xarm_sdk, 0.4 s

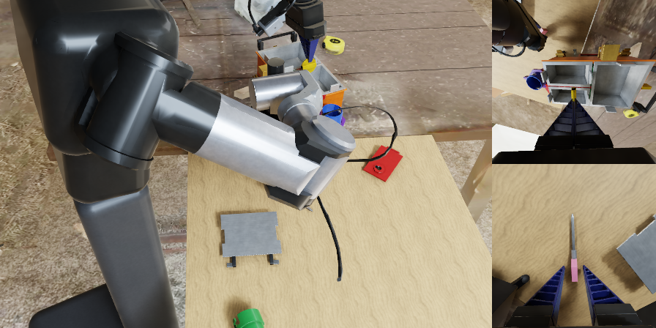R 310 -85 22, 5 -9 -99, -90 -44 -1, 37. L 460 58 252, 6 -12 -99, 7 99 -12, 3. Camera -108 -718 895, 32 61 -73, 89 -46 0
right.set_servo_cartesian([310.3, -84.5, 22.4, -179.6, -5.8, -64.1])
right.set_gripper_position(307)
left.set_servo_cartesian([460.1, 57.7, 251.5, -173.1, 3.9, 176.6])
left.set_gripper_position(23)

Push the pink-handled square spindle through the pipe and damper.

right.set_servo_cartesian([310.7, -86.0, 18.5, -179.7, -5.8, -64.1])
right.set_gripper_position(294)
left.set_servo_cartesian([459.9, 57.7, 251.4, -173.1, 3.8, 176.5])
left.set_gripper_position(0)
